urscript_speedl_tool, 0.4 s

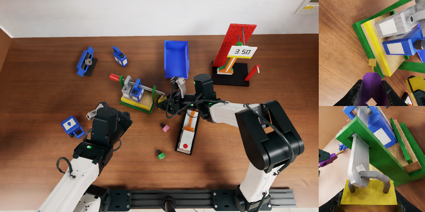R 3 710 300, -93 35 12, 32 62 72, 44. L -136 688 235, 17 70 69, 63 -62 47, 21. Camera 790, -1 93 37, 100 1 0

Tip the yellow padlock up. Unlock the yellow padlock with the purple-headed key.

speedl(in_tool([0.004, -0.025, -0.002, 0.21, -0.04, 0.72]), a=5) # right
rq_move(171) # right
speedl(in_tool([-0.069, 0.061, -0.033, -0.73, -0.75, -0.57]), a=5) # left
rq_move(231) # left
